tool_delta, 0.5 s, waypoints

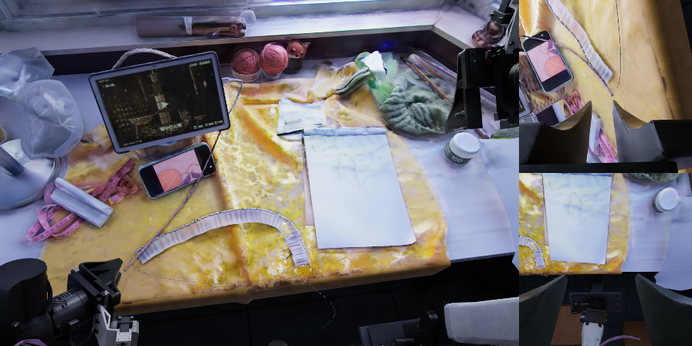R 335 400 319, -7 86 50, 99 2 12, 87. L -248 646 155, 55 63 54, -23 74 -63, 26. Camera 711, 2 87 49, 100 -2 0

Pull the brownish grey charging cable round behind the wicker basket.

L489507533497505513498
